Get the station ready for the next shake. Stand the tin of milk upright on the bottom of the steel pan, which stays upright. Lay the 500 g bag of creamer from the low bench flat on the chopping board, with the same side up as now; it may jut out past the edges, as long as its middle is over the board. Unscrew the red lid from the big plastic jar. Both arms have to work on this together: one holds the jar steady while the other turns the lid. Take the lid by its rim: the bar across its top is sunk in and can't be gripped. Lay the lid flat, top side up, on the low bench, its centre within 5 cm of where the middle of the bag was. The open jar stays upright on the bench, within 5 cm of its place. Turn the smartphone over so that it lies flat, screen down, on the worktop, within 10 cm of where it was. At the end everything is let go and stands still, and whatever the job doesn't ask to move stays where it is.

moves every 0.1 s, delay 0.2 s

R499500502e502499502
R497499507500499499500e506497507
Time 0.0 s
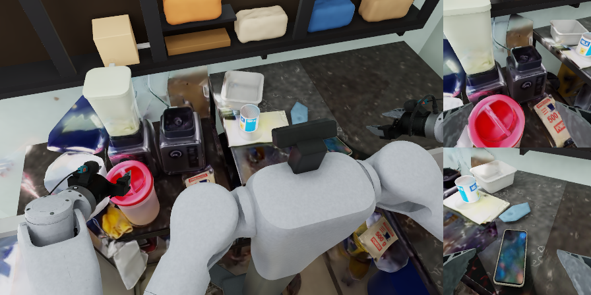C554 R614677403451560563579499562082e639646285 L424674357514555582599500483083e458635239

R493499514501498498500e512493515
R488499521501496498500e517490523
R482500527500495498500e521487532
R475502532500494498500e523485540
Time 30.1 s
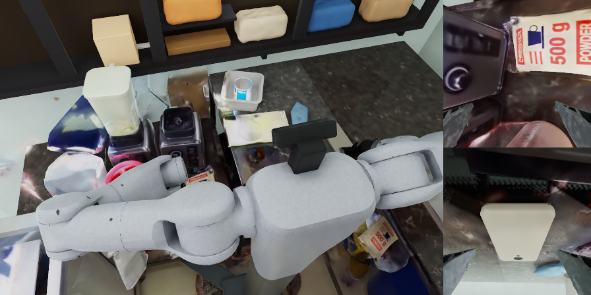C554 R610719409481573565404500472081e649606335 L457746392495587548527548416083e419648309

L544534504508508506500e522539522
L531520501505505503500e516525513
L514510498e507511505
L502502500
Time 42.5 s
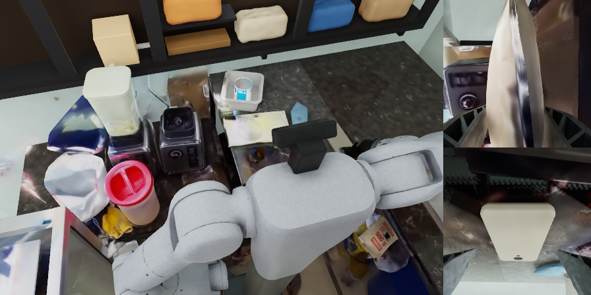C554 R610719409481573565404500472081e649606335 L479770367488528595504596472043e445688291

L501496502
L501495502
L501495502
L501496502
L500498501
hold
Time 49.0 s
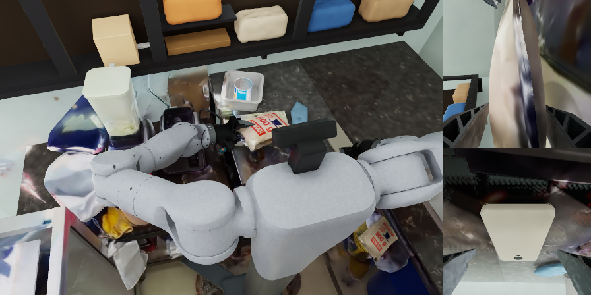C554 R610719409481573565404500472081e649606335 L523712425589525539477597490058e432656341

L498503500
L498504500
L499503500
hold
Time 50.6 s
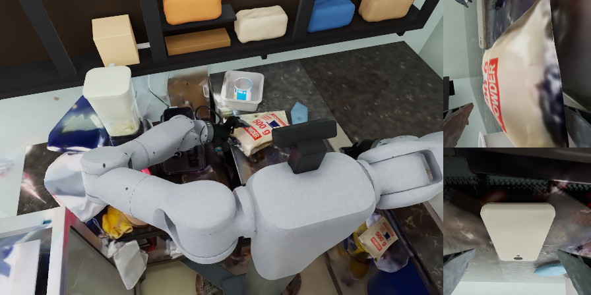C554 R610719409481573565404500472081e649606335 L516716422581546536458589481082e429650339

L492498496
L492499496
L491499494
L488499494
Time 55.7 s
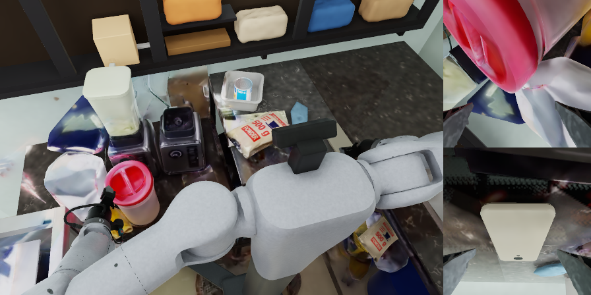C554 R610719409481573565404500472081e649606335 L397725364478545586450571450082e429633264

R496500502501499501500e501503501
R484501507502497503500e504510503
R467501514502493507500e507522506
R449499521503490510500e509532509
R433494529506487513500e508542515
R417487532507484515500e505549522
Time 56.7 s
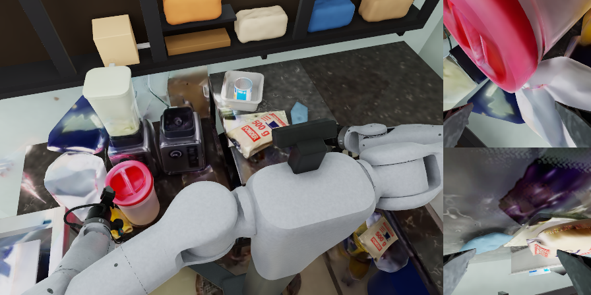C554 R569714424445557561419482444081e652629346 L396725364478545586450571450082e429633264

R387439510513475513500e469537552
R391433501514475511500e462528554
R397431490514475509500e457519552
R407433482514476507500e455510548
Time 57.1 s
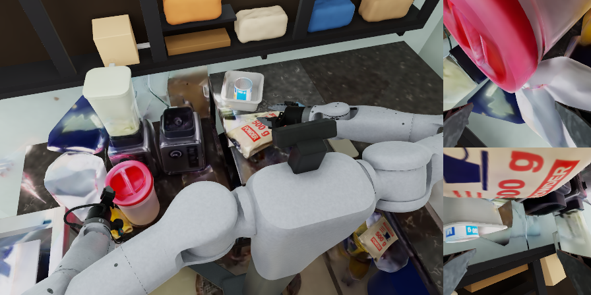C554 R526694430418536545446481418081e643646364 L396725364478545586450571450082e429633264

R419437476514479506500e455503542
R432445474512482504500e459497535
R446455474510485502500e464494528
R461466479508489502500e473494519
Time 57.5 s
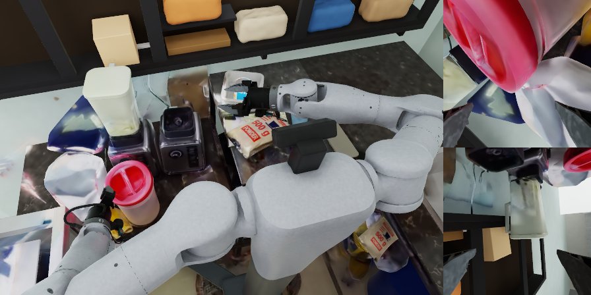C554 R492671423405523522476494403081e627650381 L396725364478545586450571450082e429633264

R477479486505493501500e483496511
R491492494502497500500e493498505
R498497499
hold
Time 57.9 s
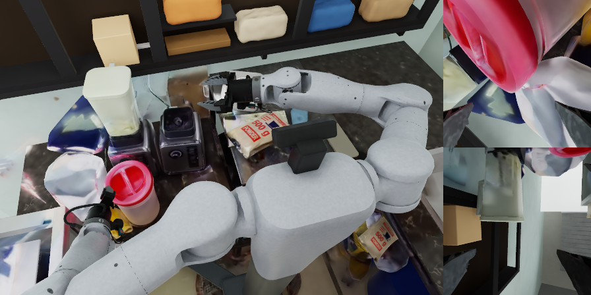C554 R479660416403520511489502401081e617648389 L396725364478545586450571450082e429633264

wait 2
R496506501e496502502
R486526501496500499500e486508505
R472554498492500496500e471516509
R460582491490500493500e456523511
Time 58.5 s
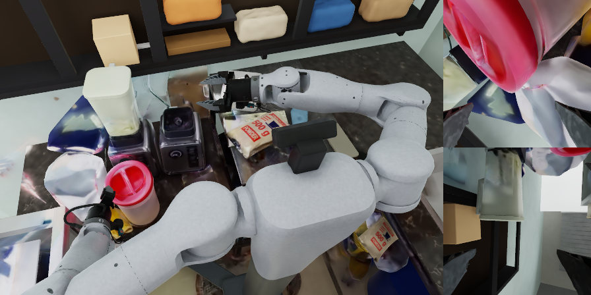C554 R477661416403520511489503401081e615649389 L396725364478545586450571450082e429633264

R451601479490498492500e444529508
R449614464491497490500e436532503
R450617450494496489500e431533496
R454609439499494489500e430531488
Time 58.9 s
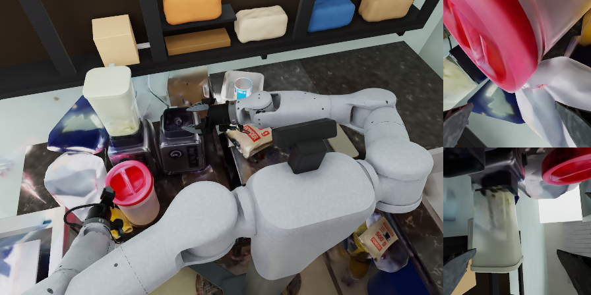C554 R462694413405530509488492401081e598657392 L396725364478545586450571450082e429633264

R459594436502492490500e432527481
R464575439505492493500e439522477
R469554448506493496500e449517476
R476535457506494498500e461511479
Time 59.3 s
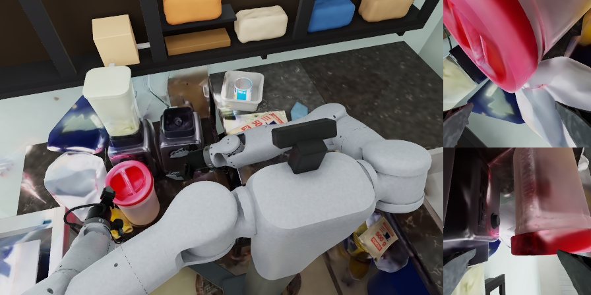C554 R445735393410543502494493400081e573668388 L396725364478545586450571450082e429633264

R485518473504496499500e477506486
R493507487e490503494
R498502497
R501502499
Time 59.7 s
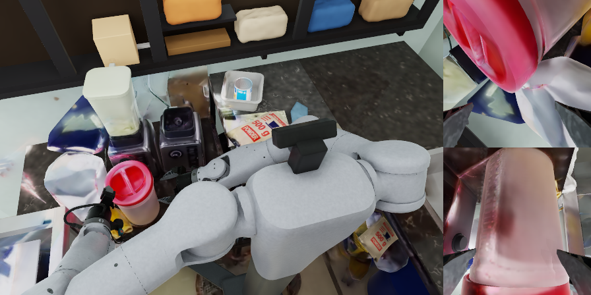C554 R437747380411545499501500400081e559672382 L396725364478545586450571450082e429633264

R501502498
R501502498
hold
hold
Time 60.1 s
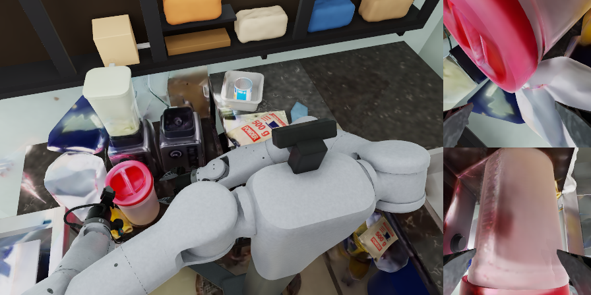C554 R437747380411546499501500400081e558673381 L396725364478545586450571450082e429633264

hold
hold
R496500500 L500501500500500500460
R493500500 L501501501500500500460
R491499500 L501502501499500500464
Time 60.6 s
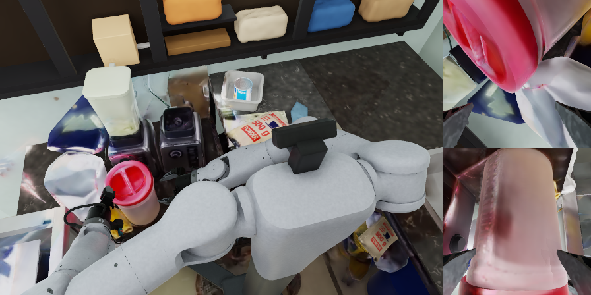C554 R437748379411546499501500400081e558673381 L396725364478545586450571450076e429633264

R491499499 L501502501500500500484
R492499500 L502502501500500500494
R493499499 L501502501
R494499500 L501501501
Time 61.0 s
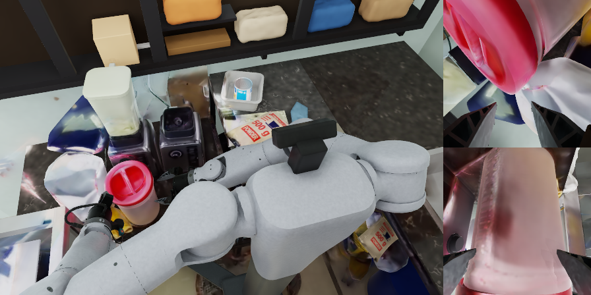C554 R434748379411546499501500400081e555673379 L397725364478545586450571450035e429633264

R494500500 L501502501
R496500500
R496499500 L501502501
R496499500 L500502501
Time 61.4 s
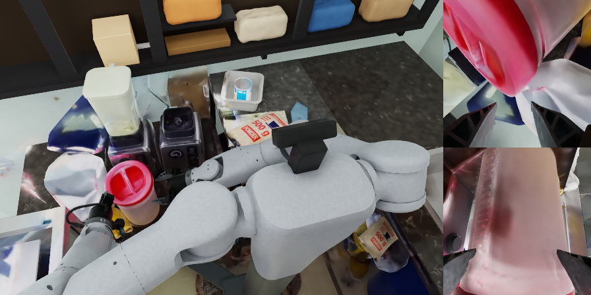C554 R432748379411546499501500400081e553673378 L397726365478545586450571450034e428634265

R495499500 L501502501
R495499500 L501502501
R495499500 L501502501
R495499501 L501502502
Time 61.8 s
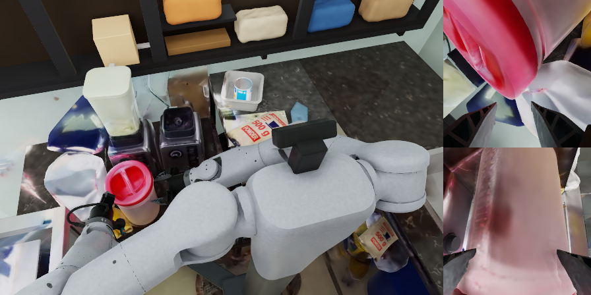C554 R431748379411546499501500400081e552673377 L397727365478545586450571450034e428634266

R497499501 L501502501
R498498501 L501502501
R499498500 L501503501
R498498500 L502503502
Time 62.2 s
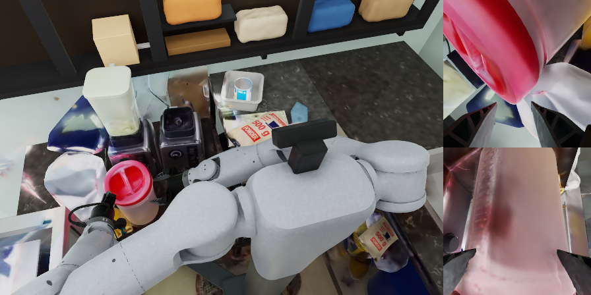C554 R430748379411546499501500400081e551674377 L398727366478545586450571450034e427634267

R499498501e502504498 L502503502
Re503505498 L502502501
L501501501
hold
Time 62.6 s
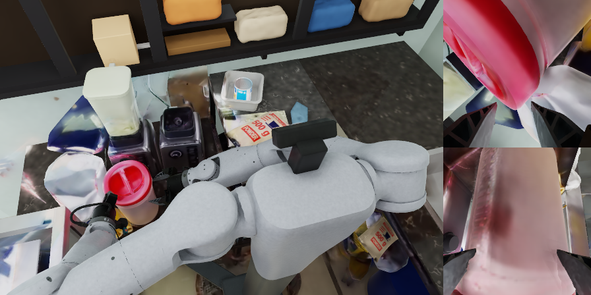C554 R430748379411546499501500400081e551674376 L398728366478545586450571450034e427634268

hold
hold
hold
hold
hold
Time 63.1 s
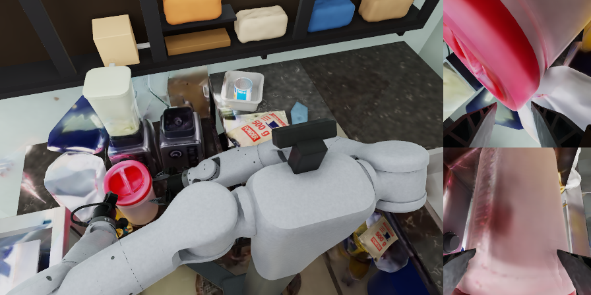C554 R430747379411545499501500400081e552675376 L399729366478545586450571450034e426635268

L501504504
L501507507
L504505507
L505502505
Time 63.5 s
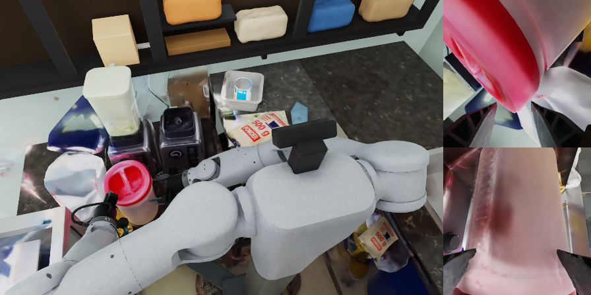C554 R430747379411545499501500400081e552675376 L399729367477545586450571450034e426635269

L506501504
L507501504
L508501501498498497500
L510501498496495495500
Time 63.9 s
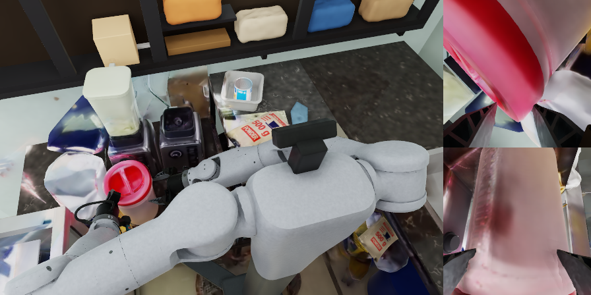C554 R430747379411545499501500400081e552675376 L400730369477545586450570450034e425635271

L512500497496494494500
L513499496497494493500
L512499497497494493500
L512500497497494493500
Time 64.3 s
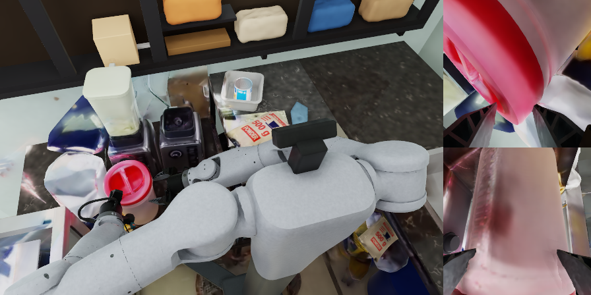C554 R430748379411546499501500400081e552675376 L402731368472551582458570442034e426635269

L512500498497494493500
L514500498497494493500
L514500498498494493500
L514501497499495492500
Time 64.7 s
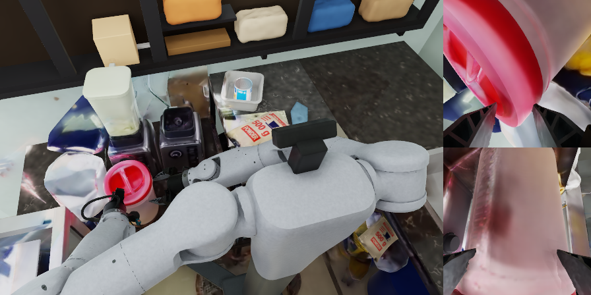C554 R430748379411546499501500400082e552675376 L404731366469558576471570435034e427634266

Re502505497 L514501497499495492500
Re502505497 L514501497499494492500
R499500500 L516502497499494492500
L516502497499495492500
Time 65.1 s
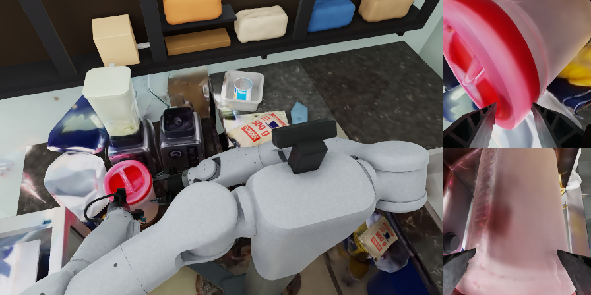C554 R430748380411546499501501400082e552675376 L407732364467562571484571431034e429635265

R498499499 L516503498499495492500
R498499499 L514504497499494492500
R498499499 L514504497500493492500
R498499499 L515504497500493491500
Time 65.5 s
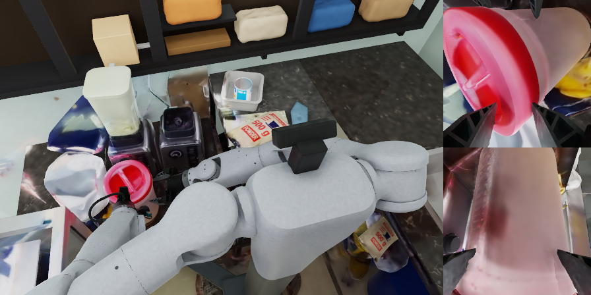C554 R430748380411546499501500400082e553676375 L411732364467566568498571430035e429635264

R499499499 L515504498500494491500
R499499499 L514504498500494492500
R498499499 L514504499500494492500
L515504499501494491500
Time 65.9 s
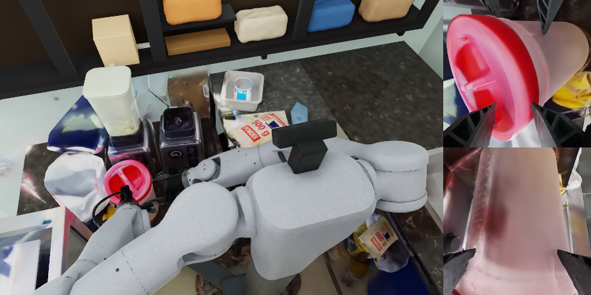C554 R430748380411546499501500400082e552676375 L414732364466568565512572432035e430637263

L516504500501494491500
L517504501501494491500
L517504502502495491500
R499499498 L518504503503495491500
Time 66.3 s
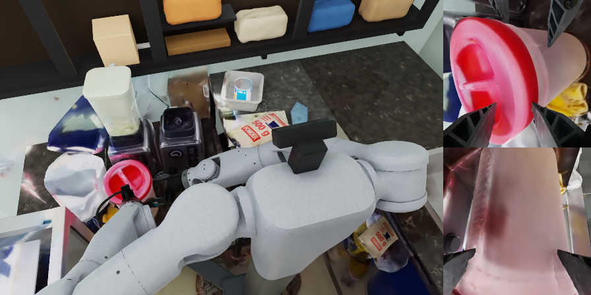C554 R430748380411546500501500400082e552676375 L417732364465569563526572435035e430639263

R498499498 L518504503503495491500
R498499498 L519504504503495492500
R498499497 L518504504503494492500
R499499496 L517504504504494492500
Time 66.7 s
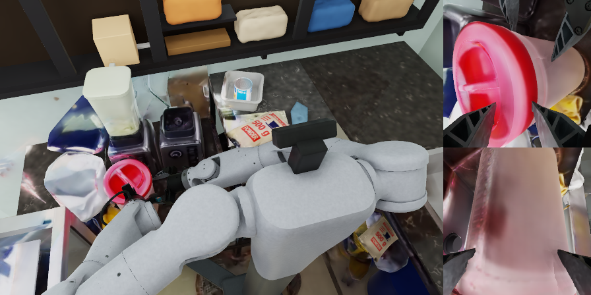C554 R429748381411546500500500400083e552676375 L420732365465569563538572442036e431641262

R499499496 L514504503504494492500
R498499496e501504497 L512504503504494493500
R498500497e501505496 L512504504504494493500
R499500497 L511504504504494493500
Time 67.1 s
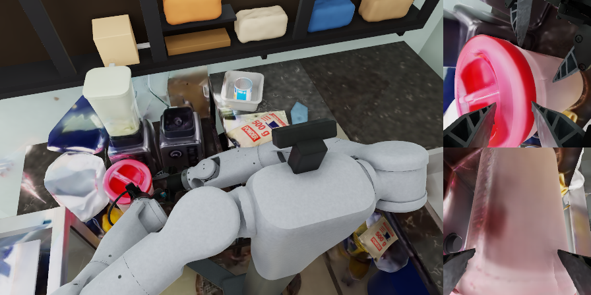C554 R429748381411546500500501400083e552676375 L424732368465568565549572451035e432645262

R500500497 L509504501502496495500
R500500497 L508504501502496496500
R500500497 L509504502503495496500
R500500498 L508504502503496496500
